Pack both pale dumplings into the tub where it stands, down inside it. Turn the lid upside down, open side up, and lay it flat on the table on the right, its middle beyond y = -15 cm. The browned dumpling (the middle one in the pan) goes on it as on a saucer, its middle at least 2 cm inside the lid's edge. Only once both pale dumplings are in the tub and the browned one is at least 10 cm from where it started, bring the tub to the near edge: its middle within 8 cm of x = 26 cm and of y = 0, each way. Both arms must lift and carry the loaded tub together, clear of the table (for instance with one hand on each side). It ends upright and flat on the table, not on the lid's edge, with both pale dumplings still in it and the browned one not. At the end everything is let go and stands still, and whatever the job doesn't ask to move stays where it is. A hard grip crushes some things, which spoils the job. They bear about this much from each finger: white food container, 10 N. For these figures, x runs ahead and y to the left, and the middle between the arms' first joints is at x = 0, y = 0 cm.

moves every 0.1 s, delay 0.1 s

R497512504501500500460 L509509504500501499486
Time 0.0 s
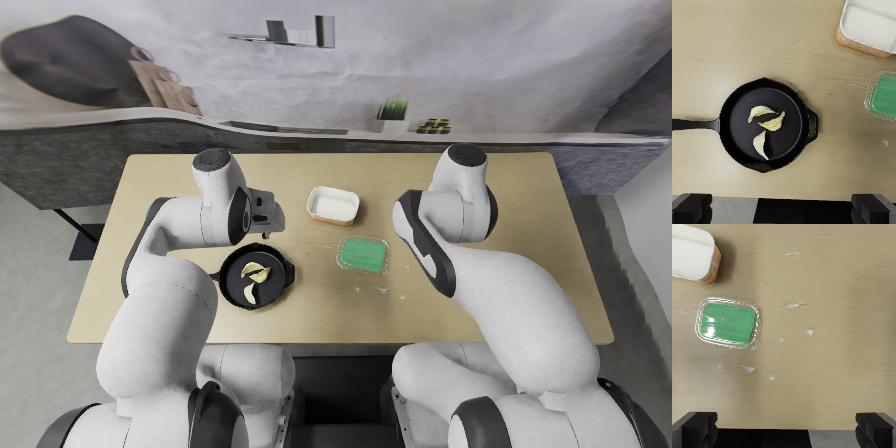C561 R557712361499600498600501499079e558624248 L445713359501600498600499504078e447624246

R494524508502500500460 L518517508500502499486
R489544514504500500475 L530530514500503498500
R486553517505500500500 L534534517500503498507
R484559519506499500509 L535535518501503497500
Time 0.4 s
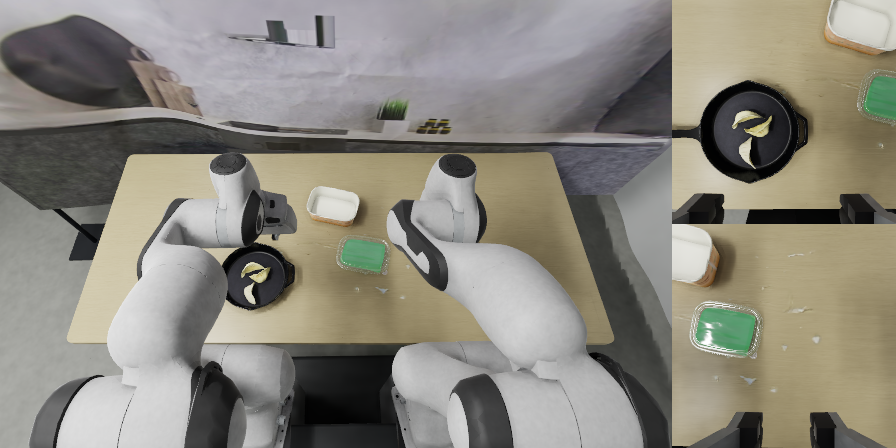C561 R554723364499600502600501499031e558621256 L453721362503600498600497501064e447621254

R484560520506499500500 L535534518501503497500
R484560521505497500500 L535534517500503497500
R485560520505494500500 L536535517500503498500
R486552519504481500500 L536534518501503498500
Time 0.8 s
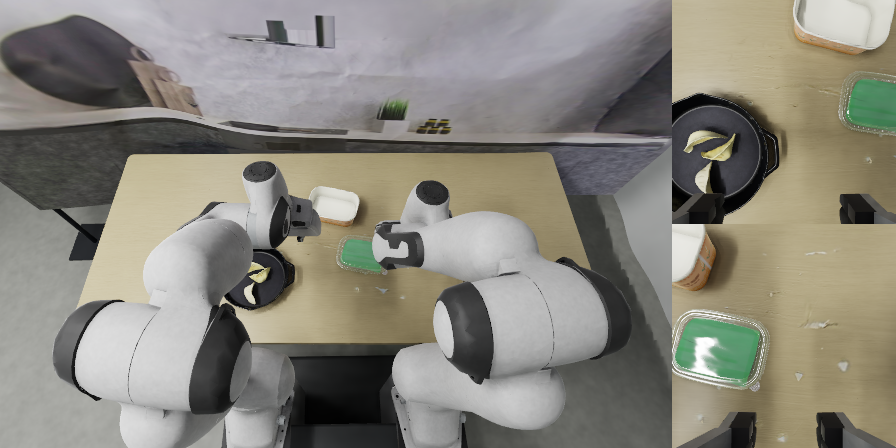C561 R548748371499600509600500503034e556618284 L468736369506600498600494496064e448618273

R488545517504471499500 L536533518501503497500
R493529512501463500500 L535534518500503497500
R496519508500457500500 L535535518500503497500
R498510505499451500500 L535535518500503497500
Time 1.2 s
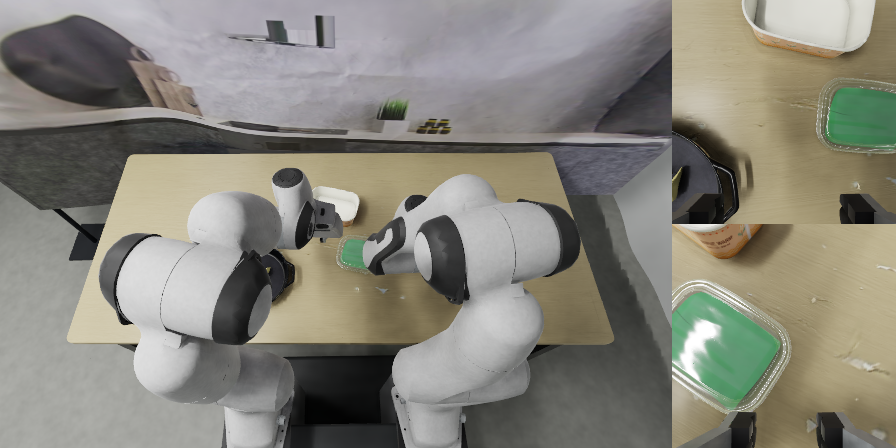C561 R543765377495599512586499551034e555624309 L484752376510599498599490490064e454621297

R498510504498448499500 L536534517500503497500
R497510503498451499500 L534533517500503498500
R499507503498459500500 L534533517501503498500
R499504502499473500500 L525525513501502498500
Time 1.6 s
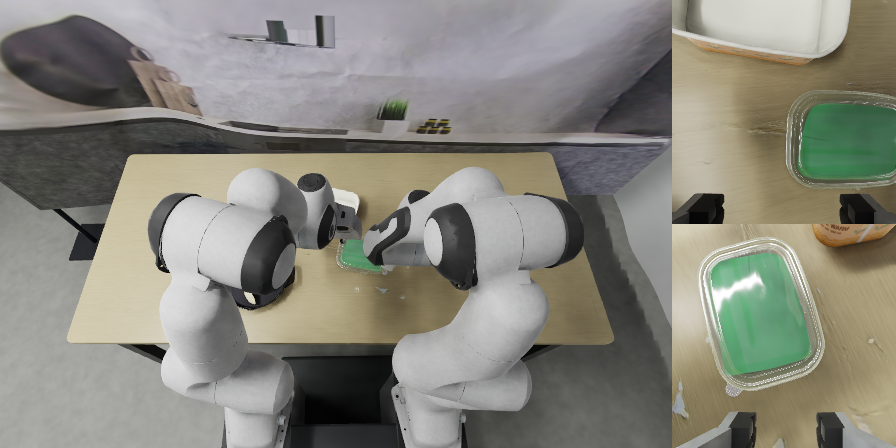C561 R543768378491599505539499592034e559625313 L496764382513599498598487486064e459627313

R499504501499483500500 L518517510
R499502501500491500500 L507506505
L503501502
hold
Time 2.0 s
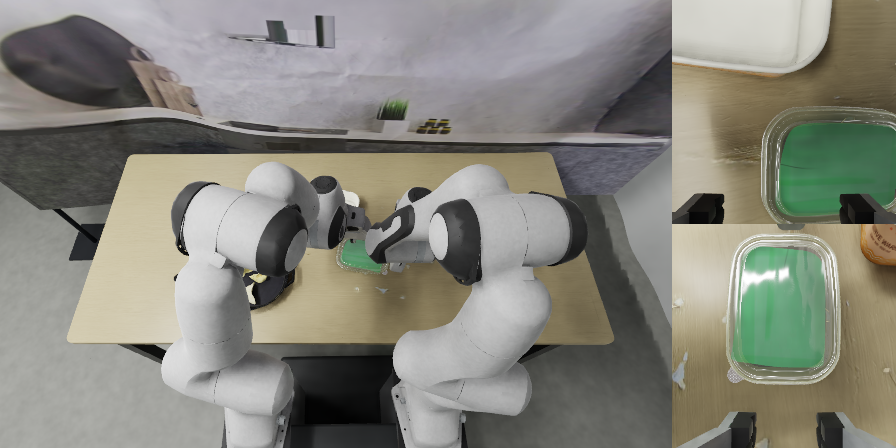C561 R543769378490600502517499599034e561626315 L503770385515599499598485485064e462632321

hold
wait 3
R501510500 L504515499500501500500
R503520499 L508530497
R505532499 L508538499
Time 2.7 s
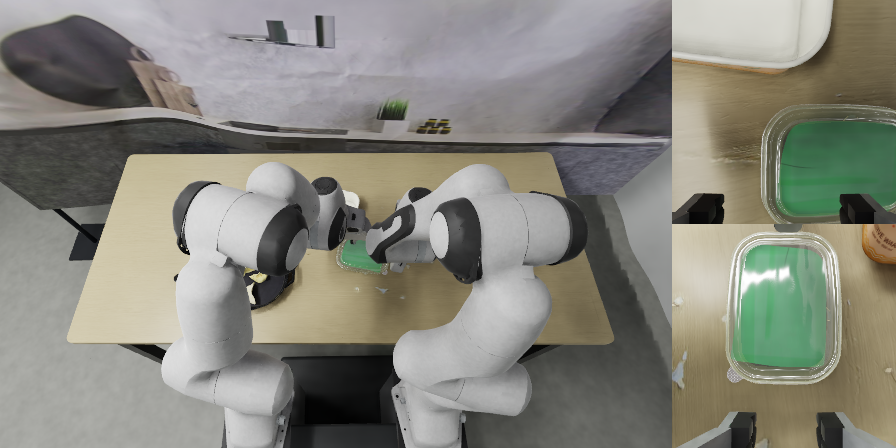C561 R543771378490599502517500599034e561627317 L503773385514599498598486484064e463633322

R505535499 L506533501
R502527501 L502515503
R500518502500501499500 L500505501
R500508502 L500502501
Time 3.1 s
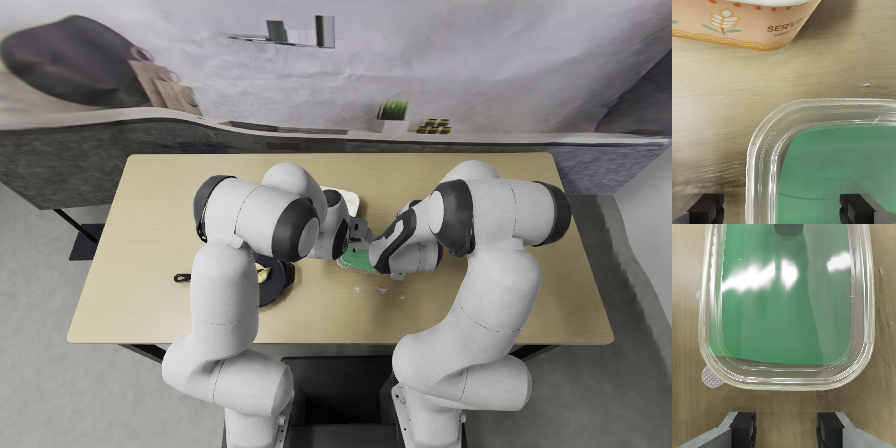C561 R544784377490599501518500598034e563635329 L505784384514599498598486484064e466641330

R500504500 L500503501
R501503500 L500504501
R501503500 L500504501
R501504500 L500503501
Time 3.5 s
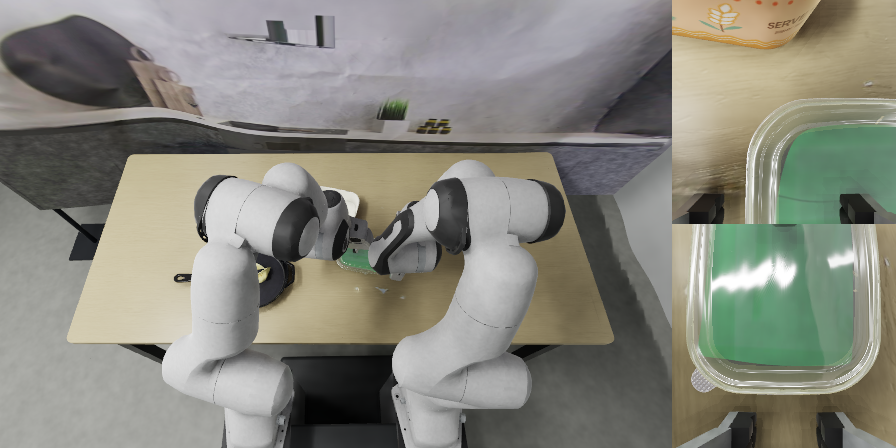C561 R544785377490600501518501598034e562636330 L505784384514599498598486484064e466641331

R500503500 L500503501
R500503501 L500504501
R500503501 L500504501
R500503501 L501505501
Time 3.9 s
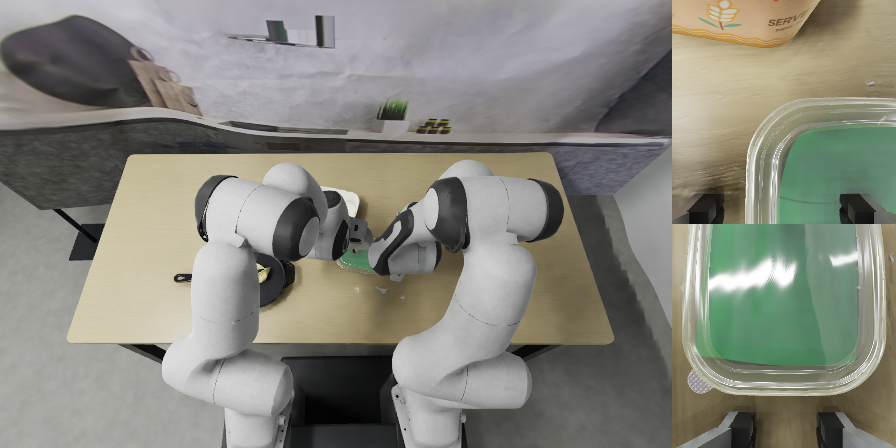C561 R544786377490600501518501598034e562637331 L505785384514599498598486484064e466641331

R500503500 L501506501
R500503500 L500506501
R500503500 L500506501
R500503500 L501506501
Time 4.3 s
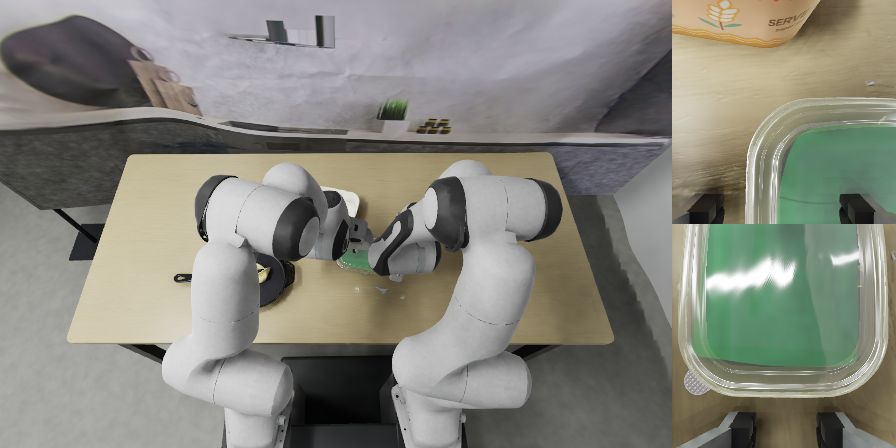C561 R544786377491600501518500598034e562637332 L505785384514599498598486484064e466641331

R500503500 L501506501
R500503500 L501506501
R500503500 L501506501
R500503500 L501506501
R500503500 L501506501
R500503500 L501506501
R500503500 L501506501
R500503500 L501506501
R500503500 L501506501
R500503500 L501506501
R500503500 L501506501
R500503500 L501506501
R500501500 L501502501
R499499500 L502499501
R497499501 L504499500
R494499501 L506499500
R492499501 L508500499
R491499501 L509501499
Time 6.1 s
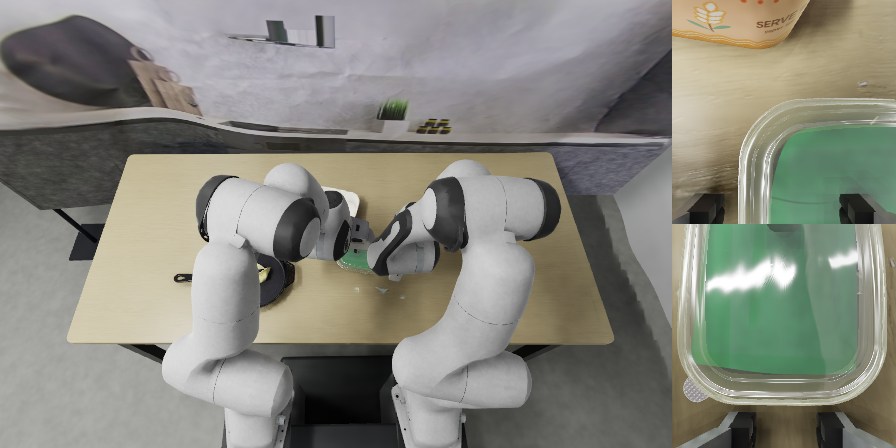C561 R543786378490600502518500598034e561637332 L506784384514599499598486484064e467641331

R494499501 L507501499
R495500501 L506501499
R495500501 L506495499499501497500
R495499501 L506489499498501494500
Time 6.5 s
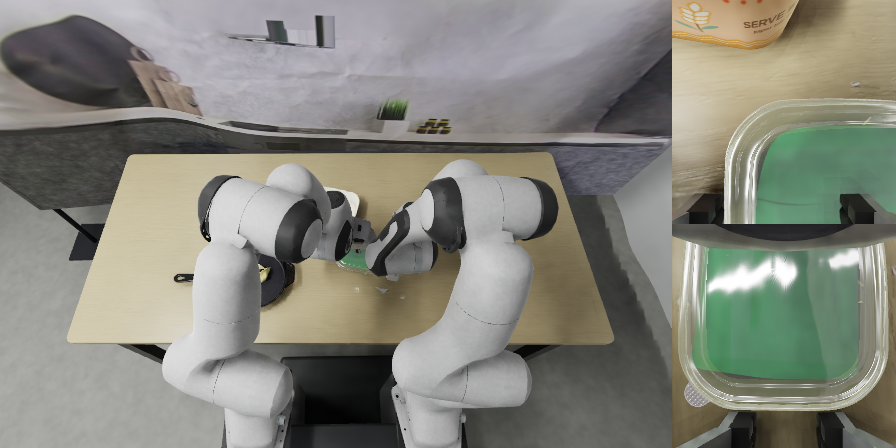C561 R542786378491600501518500598034e561637332 L507784384514599499598486483064e465640330

R495499501 L506480499498500489500
R495499501 L507475498498500486500
R495500501 L508475497497500485500
R495499501 L509476497497500486500
